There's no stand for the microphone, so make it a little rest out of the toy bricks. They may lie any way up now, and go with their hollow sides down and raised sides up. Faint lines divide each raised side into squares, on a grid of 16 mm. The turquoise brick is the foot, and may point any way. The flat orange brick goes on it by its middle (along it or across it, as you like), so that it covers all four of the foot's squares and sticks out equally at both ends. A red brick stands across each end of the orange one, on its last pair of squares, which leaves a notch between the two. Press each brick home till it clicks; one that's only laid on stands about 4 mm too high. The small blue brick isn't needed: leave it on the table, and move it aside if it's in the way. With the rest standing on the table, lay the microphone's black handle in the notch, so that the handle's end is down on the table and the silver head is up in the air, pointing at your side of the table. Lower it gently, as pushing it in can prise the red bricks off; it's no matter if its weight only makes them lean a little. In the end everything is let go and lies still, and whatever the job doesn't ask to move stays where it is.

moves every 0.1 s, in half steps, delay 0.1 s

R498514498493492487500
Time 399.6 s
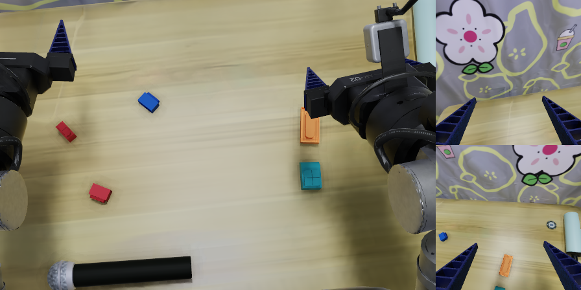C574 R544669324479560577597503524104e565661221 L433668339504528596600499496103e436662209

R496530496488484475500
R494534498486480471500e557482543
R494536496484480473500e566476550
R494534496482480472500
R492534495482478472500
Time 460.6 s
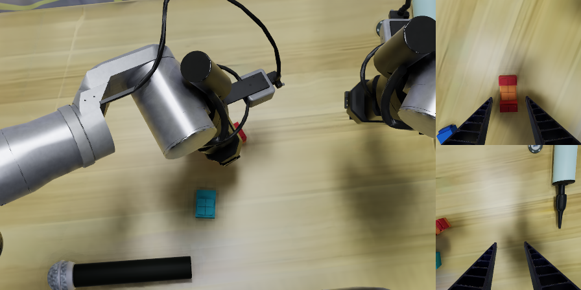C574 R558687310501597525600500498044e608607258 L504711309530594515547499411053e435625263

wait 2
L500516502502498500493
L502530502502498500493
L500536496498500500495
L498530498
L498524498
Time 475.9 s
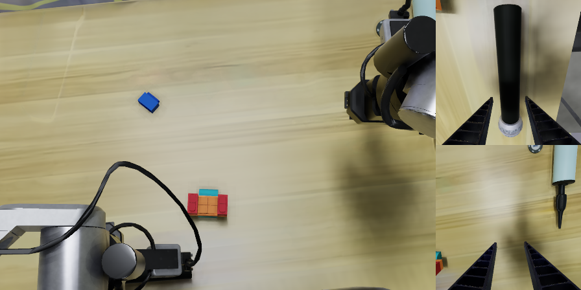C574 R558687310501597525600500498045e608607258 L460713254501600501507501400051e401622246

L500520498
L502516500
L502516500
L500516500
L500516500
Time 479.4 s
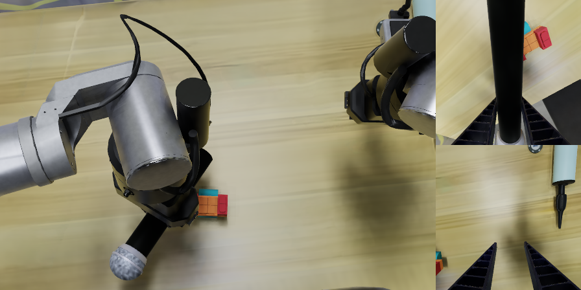C574 R558687310501597525600500498045e608607258 L480699274499599483587492451036e424620262

L528508530495466508490e543492518
L526512530495466508490e541490515
L512508521498480504490
L509508517498484504490
L513510517498482504490
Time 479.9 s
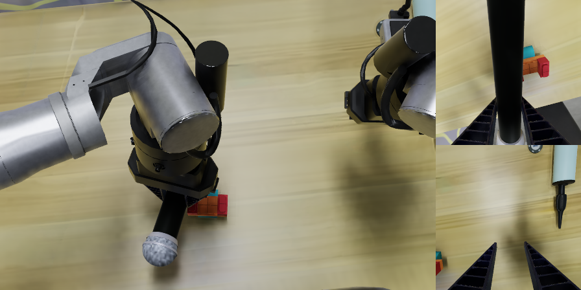C574 R558687310501597525600500498045e608607258 L485701280499598479597496476036e433620265

L515508515498482504490
L511506515498486502490
L507502509500492500490
L507502511500492502490
L509504511500490502490e517490507
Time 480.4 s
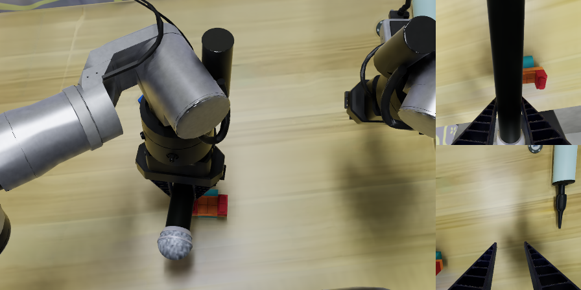C574 R558687310501597525600500498045e608607258 L487704282499597477599498488036e438621266

L509504513500488502490e517488507
L505504514500490504490
L505502506
hold
hold
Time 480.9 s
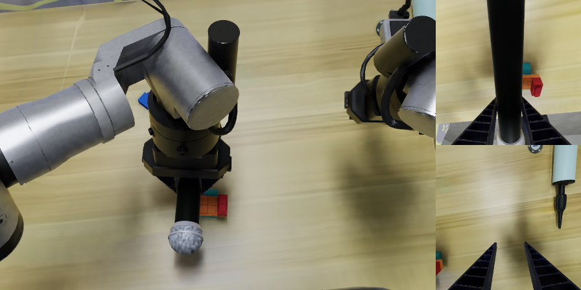C574 R558687310501597525600500498045e608607258 L489705284499597476600500495036e442620267

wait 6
L517506511
L530512521
L533512519
L519516514502498500490
L513520511
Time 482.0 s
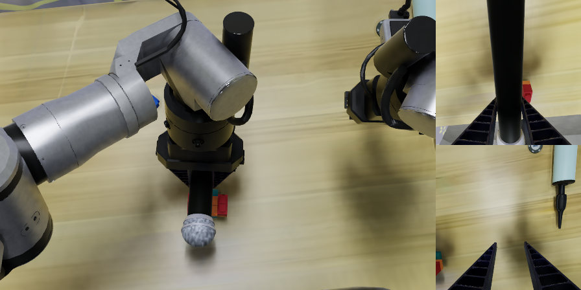C574 R558687310501597525600500498045e608607258 L494707287499597476600500496036e449620267

L507520507
L506514504
L502512502
L500514502
L498516500
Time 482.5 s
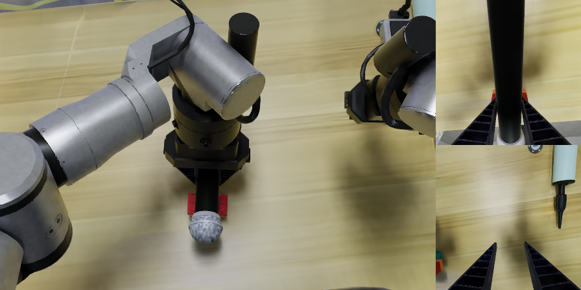C574 R558687310501597525600500498045e608607258 L496710289499597476600500496036e454621266

L498516498
L498514498
L500510498
L500506498
hold
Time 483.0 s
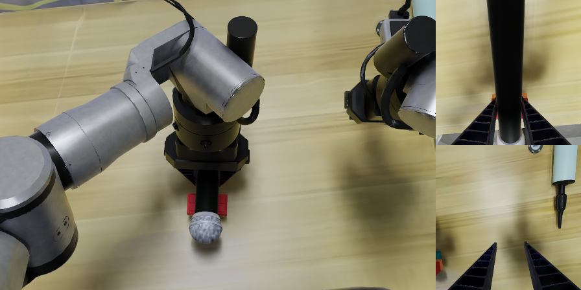C574 R558687310501597525600500498045e608607258 L496713289499597477600500496036e455622265

hold
hold
L498502500500500500514
L498502500500500500513
L500500500500500500511
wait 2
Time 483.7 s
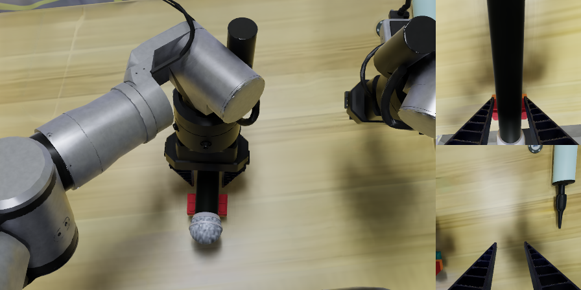C574 R558687310501597525600500498045e608607258 L496713289499597476600500496048e455622265

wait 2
L498472500
L498446500
L494428502
L486426499
L474424500
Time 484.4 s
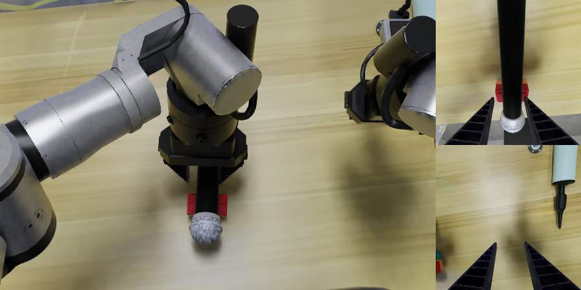C574 R558687310501597525600500498045e608607258 L494702288499597476600501497048e449618267

L468422497
L468432497
L472444496
L486470497
L498488500e494482504
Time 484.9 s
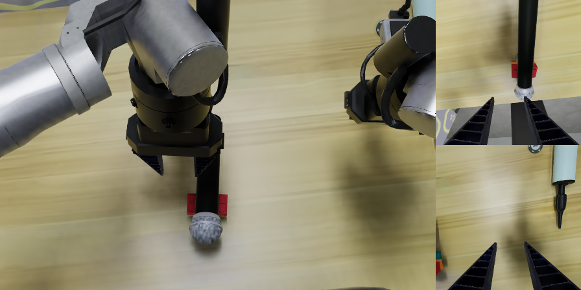C574 R558687310501597525600500498045e608607258 L486686288499597476600500496048e437611269

L502496500e498486504
hold
hold
hold
hold
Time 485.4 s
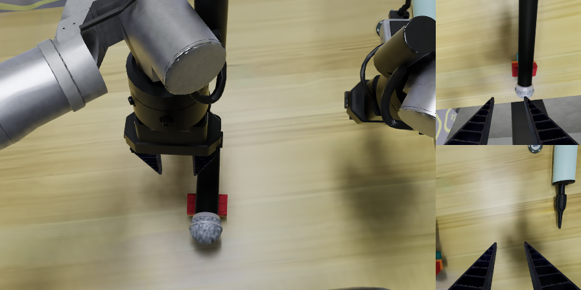C574 R558687310501597525600500498045e608607258 L486686288499597476600500496048e436609269

hold
hold
hold
hold
hold
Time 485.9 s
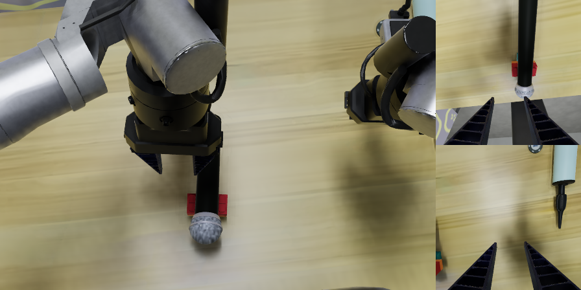C574 R558687310501597525600500498045e608607258 L486685288499597477600500496048e436609269

hold
hold
hold
hold
hold
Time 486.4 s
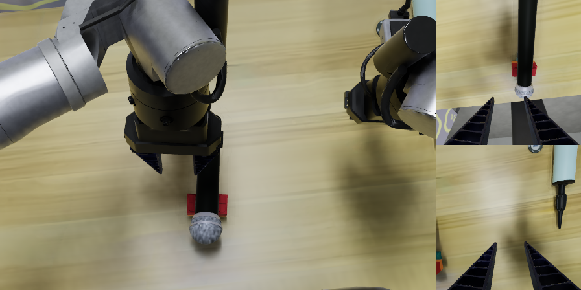C574 R558687310501597525600500498045e608607258 L486685288499597477600500496048e437609269

done
